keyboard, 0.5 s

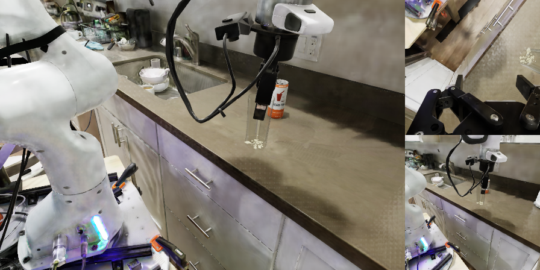R 122 236 505, -9 99 6, 25 -3 97, 88. Camera 438, 0 51 86, 100 0 0

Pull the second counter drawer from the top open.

> a13 f19 s51 i2 e12 j3
